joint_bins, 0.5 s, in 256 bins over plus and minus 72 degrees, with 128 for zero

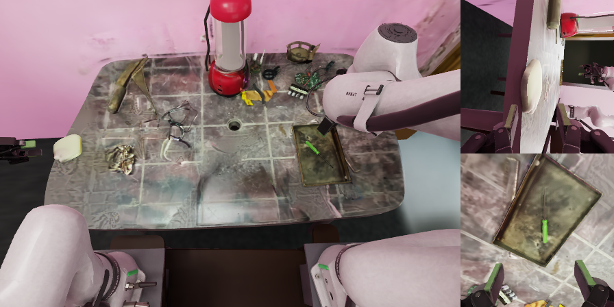R joints 8 -15 -7 -156 -3 141 148, 395 -322 152, 0 0 -100, -60 80 0, 91. L joints 83 62 -29 -86 -23 88 53, 404 640 39, 23 -93 -27, 7 -26 96, 54. Camera -4 -10 849, 42 -1 -91, -3 -100 -1

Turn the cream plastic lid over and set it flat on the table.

128 128 128 128 128 128 128 255 122 151 127 150 124 110 126 125
